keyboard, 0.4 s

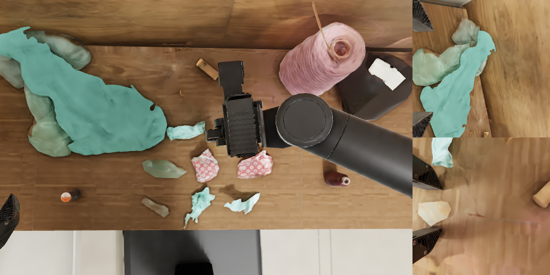R 86 700 53, 0 100 1, 100 0 9, 58. L -344 500 -38, 19 58 79, 97 4 -26, 108. Camera 708, 4 100 7, 100 -4 0

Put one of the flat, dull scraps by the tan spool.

R> r1 x15
